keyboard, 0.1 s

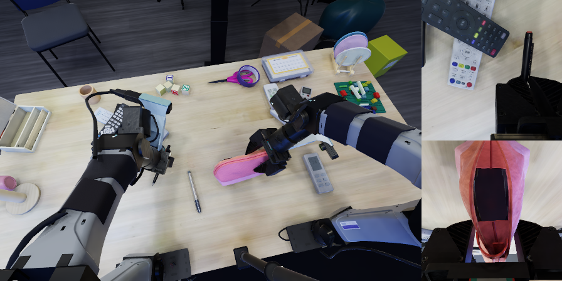R 132 583 194, -46 87 -18, 31 -3 -95, 53. L -154 593 197, 6 97 23, 96 1 -29, 13. Camera 661, 0 91 41, 100 0 0

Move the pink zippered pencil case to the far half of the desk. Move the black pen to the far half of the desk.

R> a9 r3 w19 i1 x41 L> a27 r3 w8 q2 j1 x13
